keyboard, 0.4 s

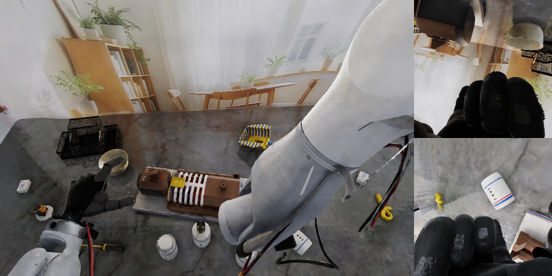R 187 614 229, 7 96 -29, -74 -14 -66, 75, tips -50 -98 220, -30 -197 211, -6 -114 116, 1 -118 100, 4 -112 83. L -240 581 339, 75 52 41, -36 -20 91, 92, tips -66 105 199, -55 230 190, -14 134 98, -5 130 90, 3 129 80. Camera 711, -1 75 66, 100 2 0

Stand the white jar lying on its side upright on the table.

R> d16 f13 w8 e1 l4 x1
